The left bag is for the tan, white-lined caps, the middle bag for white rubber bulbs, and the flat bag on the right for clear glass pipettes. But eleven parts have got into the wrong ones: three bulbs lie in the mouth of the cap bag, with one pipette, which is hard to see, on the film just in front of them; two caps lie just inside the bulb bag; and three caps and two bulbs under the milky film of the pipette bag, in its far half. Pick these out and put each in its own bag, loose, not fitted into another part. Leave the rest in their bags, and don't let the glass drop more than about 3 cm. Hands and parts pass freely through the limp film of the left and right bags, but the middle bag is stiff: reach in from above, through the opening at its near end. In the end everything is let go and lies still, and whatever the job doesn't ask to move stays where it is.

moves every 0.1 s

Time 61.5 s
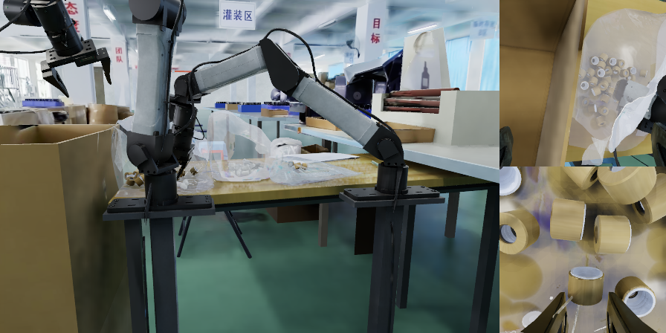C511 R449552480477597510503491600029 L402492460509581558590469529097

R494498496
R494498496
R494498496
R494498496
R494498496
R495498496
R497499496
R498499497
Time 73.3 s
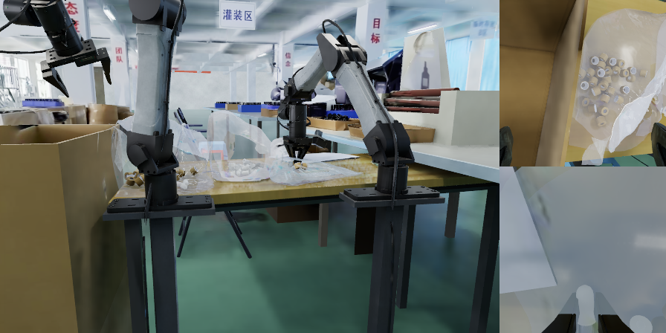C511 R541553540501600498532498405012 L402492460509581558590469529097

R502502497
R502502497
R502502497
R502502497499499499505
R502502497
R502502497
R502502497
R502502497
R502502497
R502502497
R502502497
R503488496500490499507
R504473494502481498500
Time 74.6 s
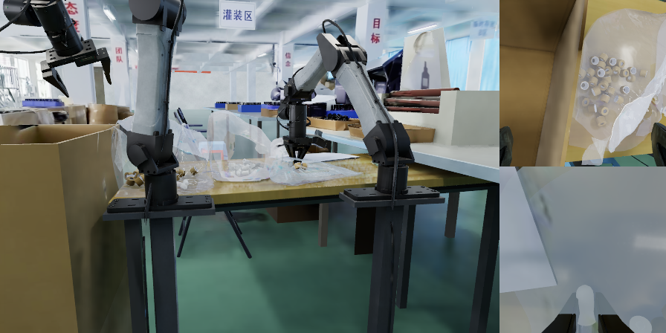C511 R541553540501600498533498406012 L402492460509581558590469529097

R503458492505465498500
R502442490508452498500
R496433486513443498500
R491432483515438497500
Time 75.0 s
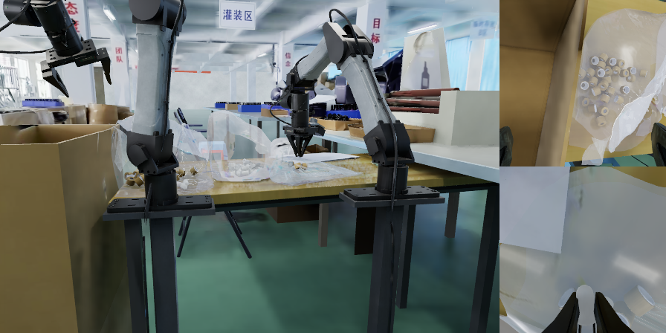C511 R543542538503600505570502428012 L402492460509581558590469529097

R486443471514435495500
R483452466514434493500
R482460461513434491500
R479462463514435490500
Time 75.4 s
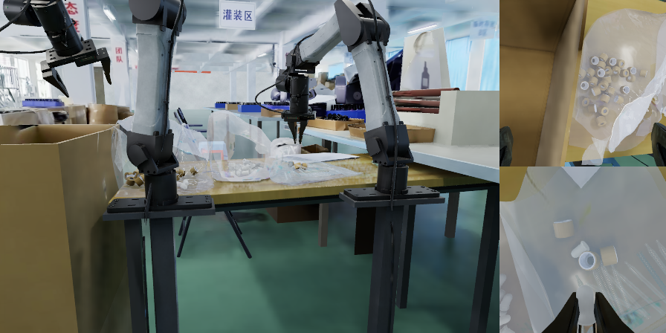C511 R538531525503599515599500483012 L402492460509581558590469529097

R475464466516435489500
R473467467516436488500
R471472467516437487500
R470475468516438486500
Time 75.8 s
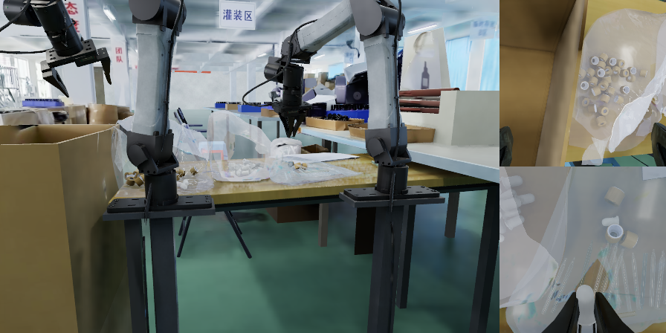C511 R530525512502596527589486544012 L402492460509581558590469529097

R467480469516439484500
R465482469516440483500
R460491469515441481500
R458498468514442479500
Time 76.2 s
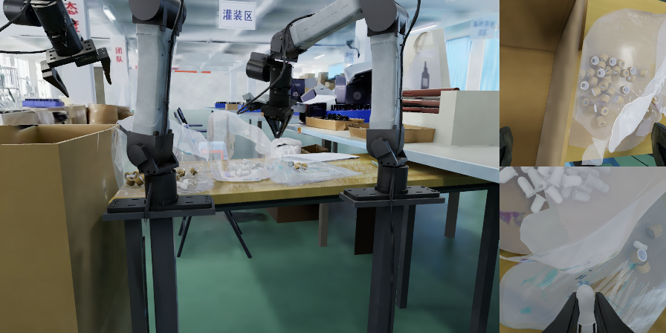C511 R519524499500593537543466584012 L402492460509581558590469529097

R458502473515443478500
R459505478515444477500
R462511486515447476500
R464513491514449475500
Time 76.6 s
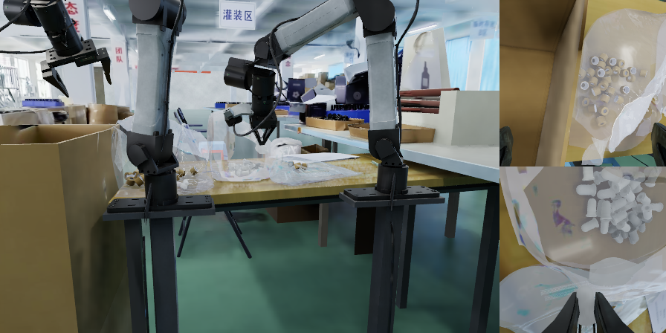C511 R507529490498588547483453587012 L402492460509581558590469529097

R468514498513456478500
R472514503511461481500
R478510506509470486500
R482506506507477490500
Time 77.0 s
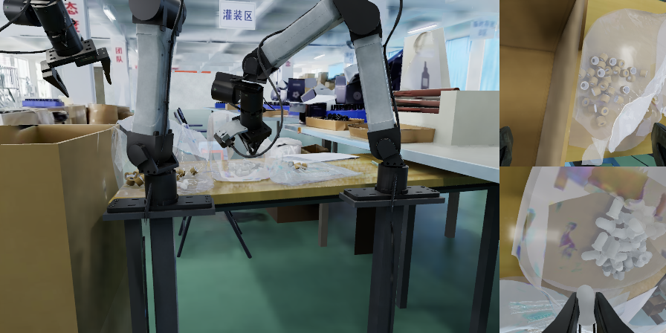C511 R501535490498584554445454570012 L402492460509581558590469529097

R486500503505484495500
R489497500502490499500
R492496498501494501500
R493496497500496501500
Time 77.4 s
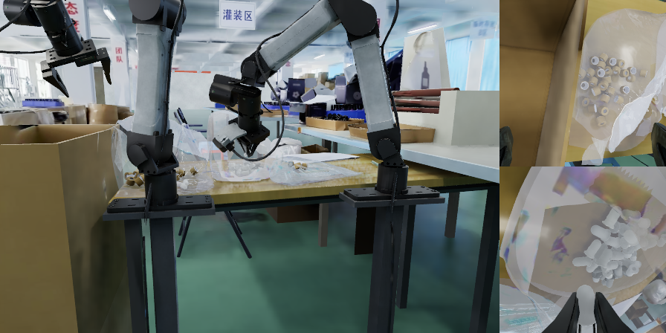C511 R500536491497583556437455564012 L402492460509581558590469529097

R494496497500497501500
R494496497500497501500
R494496497500497502500
R494496497500497502500
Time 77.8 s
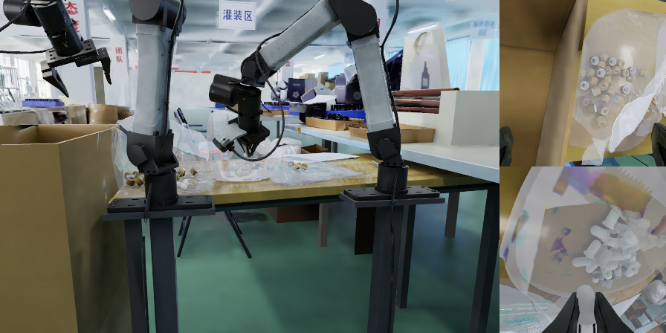C511 R499536491497583556437455563012 L402492460509581558590469529097

R494496497500497502500
R495496497
R495496497
R495496496
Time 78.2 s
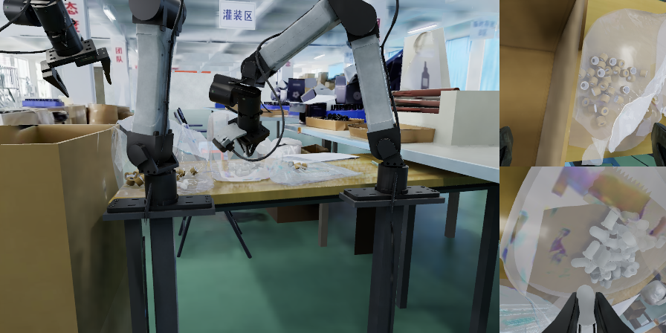C511 R499536491496583556436455563012 L402492460509581558590469529097

R495496496
R495496497
R495496497
R495496496
R495496496
R495496496
R495496497
R495496496
R496496497
R496496497
R496496497
R496496497
R496496497
R496496497
R497497497
R498497498
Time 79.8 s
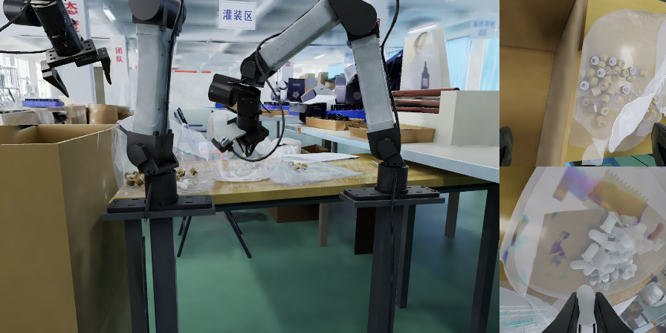C511 R499536491495583556436455562012 L402492460509581558590469529097

R499497499
R499497499
R497507504
R495517509
R494526515
R495533519
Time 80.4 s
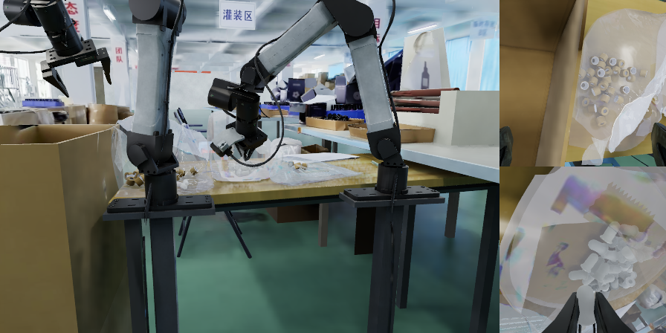C511 R497541492494582556435454560012 L402492460509581558590469529097

R496530519
R496523517
R494512512
R495506507
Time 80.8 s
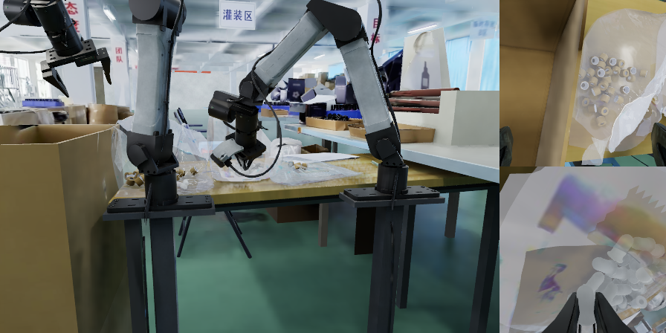C511 R497547496494582556435454560012 L402492460509581558590469529097

R498504504
R500504503
R501504503
R501504503
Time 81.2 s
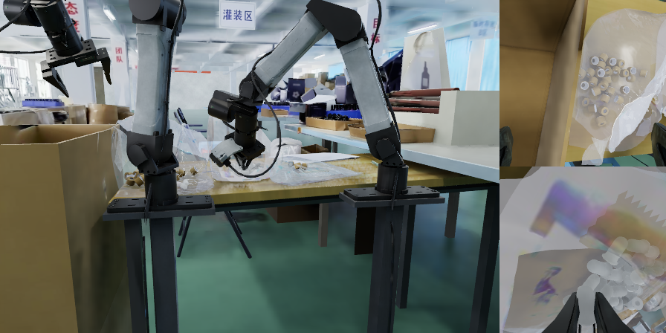C511 R496547496493582557435453560012 L402492460509581558590469529097

R502504503
R501504502
R501504502
R501504502
R501504502
R501504502
R501504502
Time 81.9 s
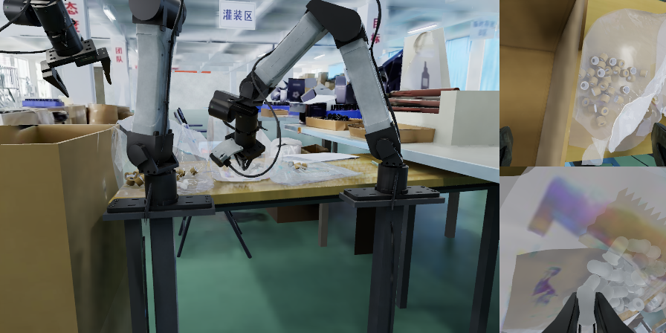C511 R496547497493583556435454560012 L402492460509581558590469529097

R501503501
hold
hold
R499500500500500500514
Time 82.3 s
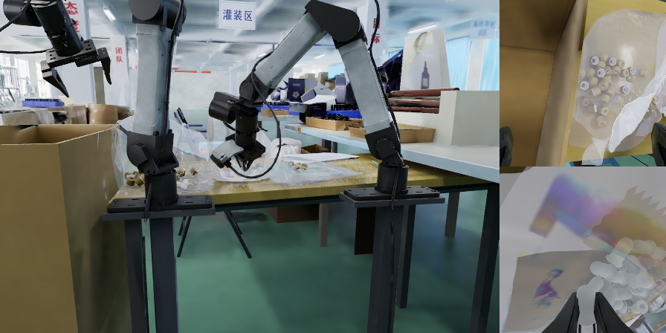C511 R496548497494583555435454561015 L402492460509581558590469529097

R500500500500500500507
hold
hold
hold
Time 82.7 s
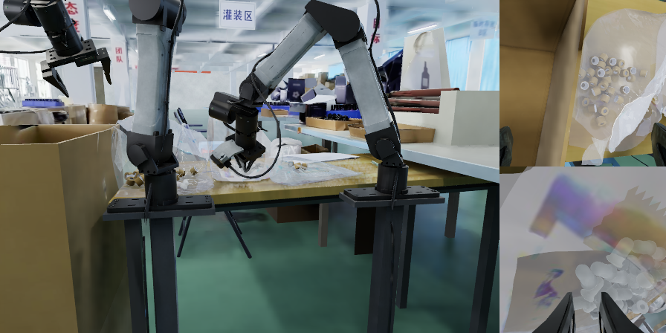C511 R497548497494583555435454561020 L402492460509581558590469529097

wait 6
R498479493501500502500
R497458485502500504500
R511457472497513511531
R521458460493526519531
R530472462489540526517
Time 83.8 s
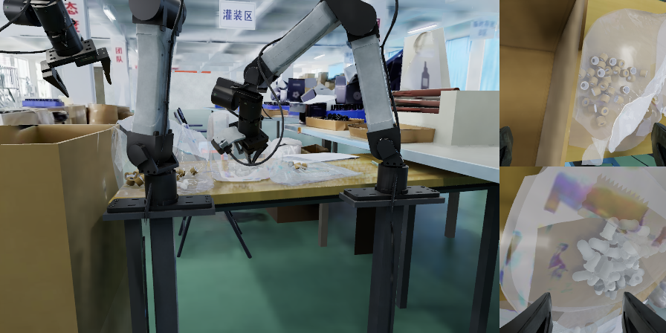C511 R499538490491584554448450569050 L402492460509581558590469529097

R538491466485549528500
R539501474483555529500
R536500479483558530500
R534494487484560531500
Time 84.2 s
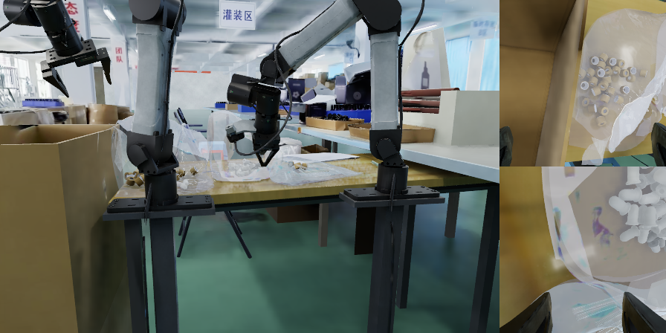C511 R510538483494589545500455589050 L402492460509581558590469529097

R534489493485561531500
R537486500485562529500
R539486504484561527500
R537479514484561527500
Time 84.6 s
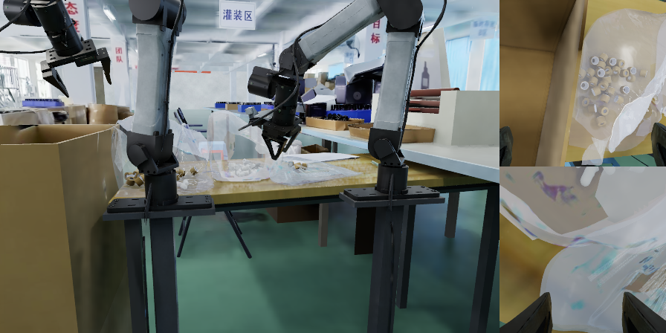C511 R522534486494593537562475574050 L402492460509581558590469529097

R535474520485560526500
R532478522484560523500
R527483522483559520500
R523486523483559519500
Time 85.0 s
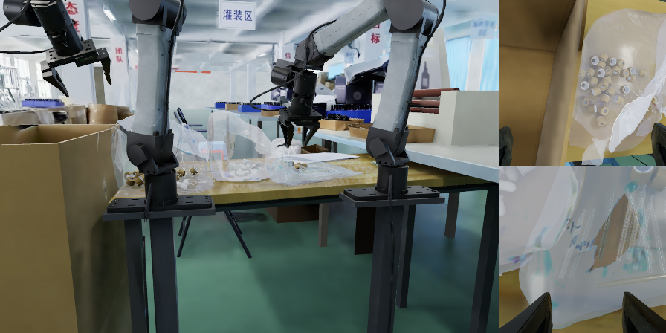C511 R534530496493596527597500525050 L402492460509581558590469529097

R521490524482559517500
R518493524482559516500
R515493524482560514500
R512494524483561513500
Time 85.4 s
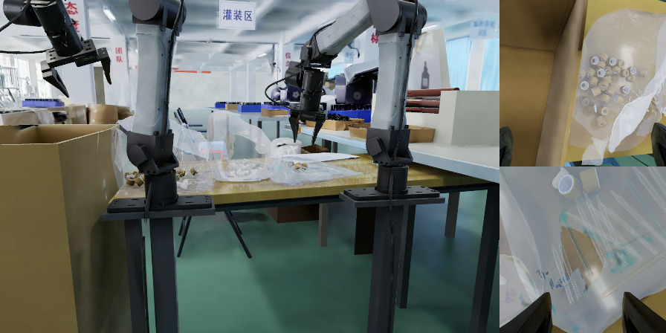C511 R541529506492599514593513464050 L402492460509581558590469529097

R511496525482561511500
R510498526482562509500
R509500528481563507500
R507502527482562505500
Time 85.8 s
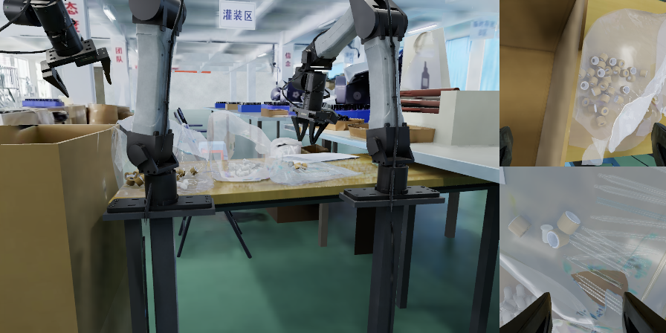C511 R545530518489599504554509417050 L402492460509581558590469529097

R507503526482560503500
R506508520483553502500
R505513515484547501500
R504520504487534500500
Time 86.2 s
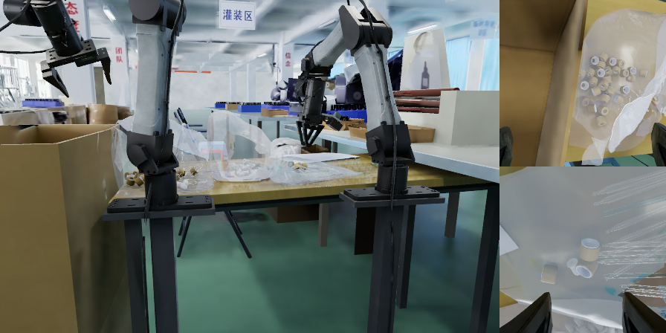C511 R547535527487599496508497400050 L402492460509581558590469529097

R503523497490524499500
R502515495494514498500
R501508495497508498500
R501504496498505498500
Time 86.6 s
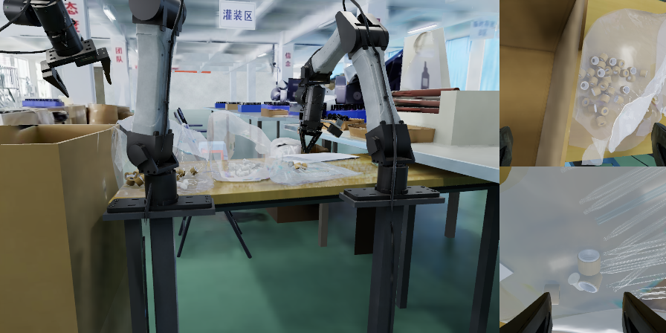C511 R547539527486599493494492400050 L402492460509581558590469529097

R502502495498504498500
R503502494497503498500
R503501494497502498500
R503501494497502498500
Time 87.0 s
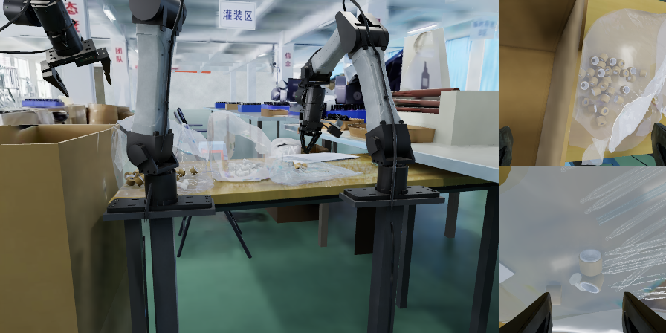C511 R547540528486599494493493401050 L402492460509581558590469529097

R503501494497502498500
R503501494497502498500
R502501494497502498500
R502501494497502498500
R502501494497501498500
R503501494497501498500
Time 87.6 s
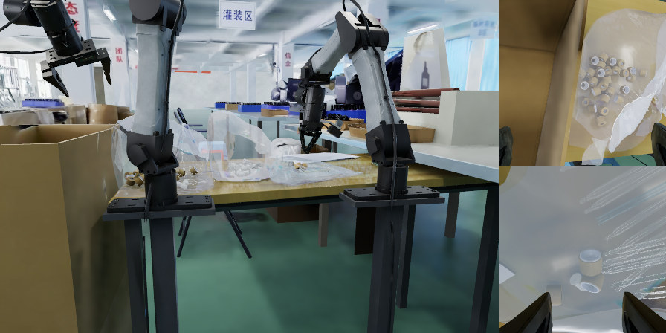C511 R547540527486599493492492401050 L402492460509581558590469529097

R503501494497501498500
R503501494497501498500
R503501494497501498500
R503501494498501498500
R503501495498501498500
R503501496
R503501497
R503501497
R502501497
R502501497
R503501497
R503501497
R503501497
R503501497
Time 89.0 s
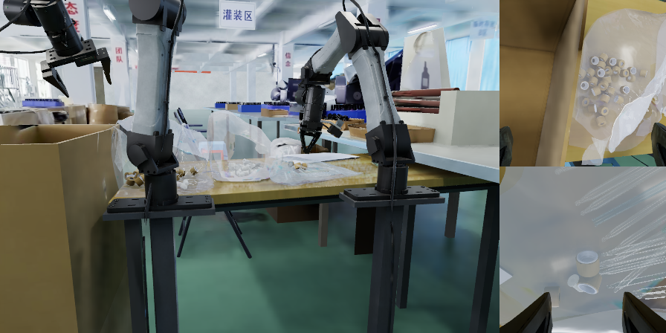C511 R547540527486599493491491401050 L402492460509581558590469529097

R500507497499500498485
R497514498499500498485
R496517499499500499491
R495518501
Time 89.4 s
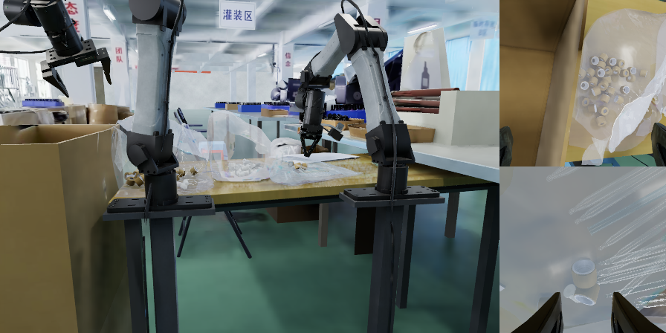C511 R548543526487599490490489401036 L402492460509581558590469529097

R495511502
R495505503
R495502503
R495501502
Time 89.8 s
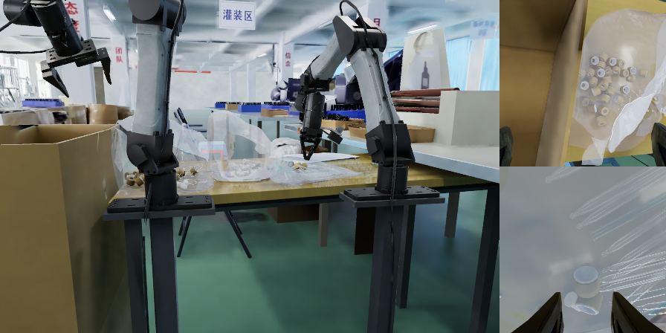C511 R548545526487599491490490401035 L402492460509581558590469529097

R496501502
R496501501
R496501501
R496501501
R496501501
R496501501
R496501501
R498501500
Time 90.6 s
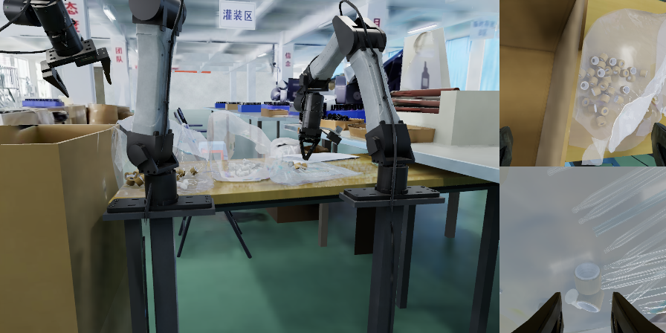C511 R547545527487599492491490401035 L402492460509581558590469529097

hold
hold
hold
R499504499
R498508498
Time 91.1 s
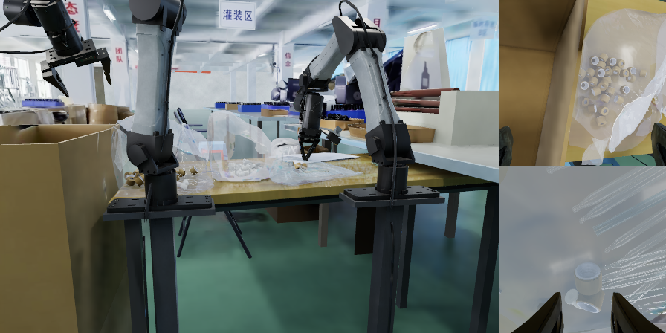C511 R547546526487599492491490401035 L402492460509581558590469529097

R497512499
R497514499
R497514501
R497513501
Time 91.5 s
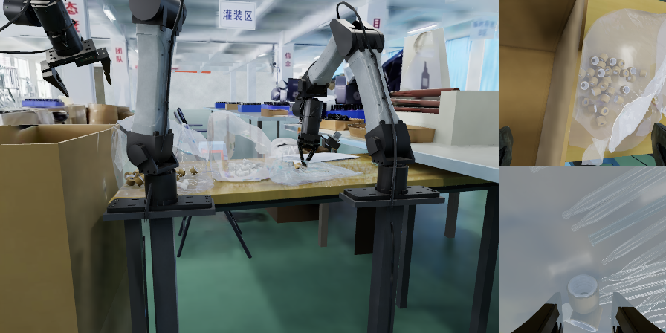C511 R546550525487599491491490401035 L402492460509581558590469529097

R498508503
R499504503
R500501503
hold
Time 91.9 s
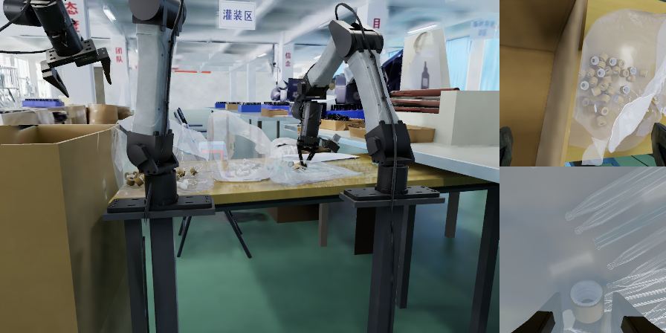C511 R546551526487599491491490401035 L402492460509581558590469529097

hold
hold
R501500500500501500476
R501500500500501500476
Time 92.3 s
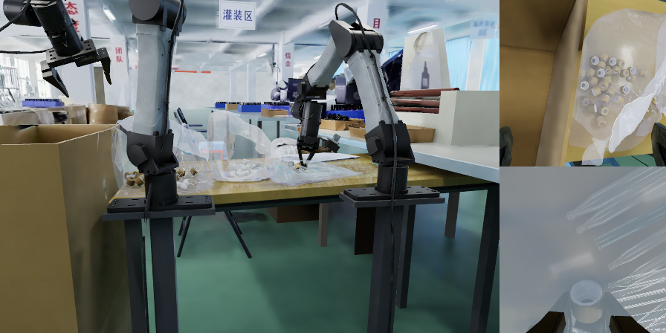C511 R545552526487599492491490401022 L402492460509581558590469529097

R501500500500501500487
R501500500500500500492
R501500500500500500492
R501500500500500500492
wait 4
R499477502503492501505
R497453504506484503500
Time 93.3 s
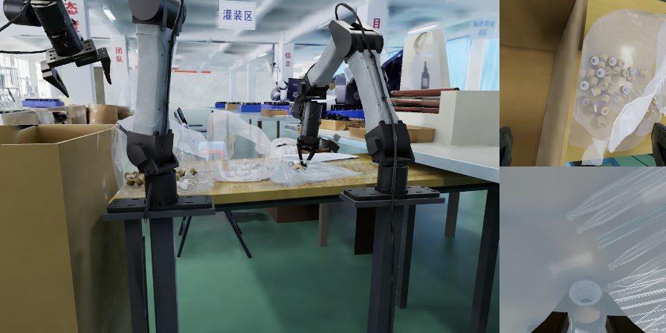C511 R546551526488599491493490401020 L402492460509581558590469529097

R494440487507471504500
R491431472509461505500
R480439448511452506500
R468454431512447506500
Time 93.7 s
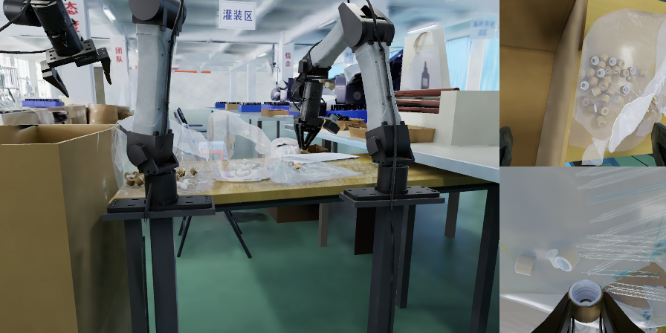C511 R542535518486599496527500404020 L402492460509581558590469529097

R458471424511443504500
R451478429512443504500
R444481438514444505500
R440484443515445505500
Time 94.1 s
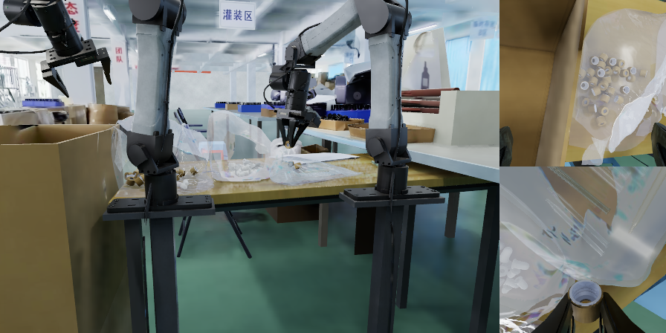C511 R526530493486599496576508435020 L402492460509581558590469529097

R432486452515448506500
R424487459516451506500
R420489464516452507500
R415490467517451507500
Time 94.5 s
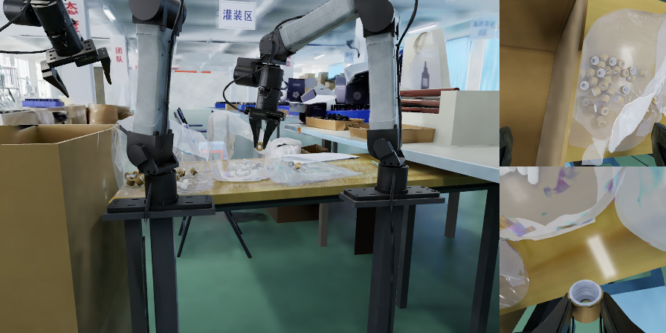C511 R504529476485599499598514485020 L402492460509581558590469529097

R414494472518448507500
R412495475518446507500
R412499484518445506500
R413503490518445504500
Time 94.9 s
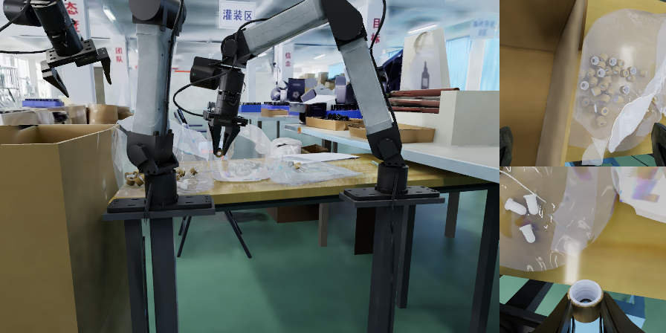C511 R478532466482598503591515539020 L402492460509581558590469529097

R416507501518447504500
R420509508517448503500
R435512513514457502500
R448514516512465501500
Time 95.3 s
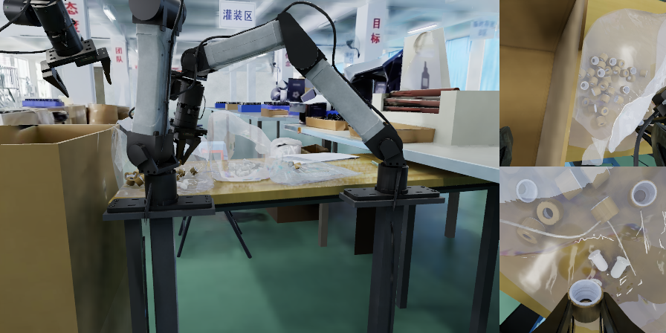C511 R452539468477597507564509576020 L402492460509581558590469529097

R471524510509474499500
R483532506506481499500
R493529503504488500500
R491524502502492503500
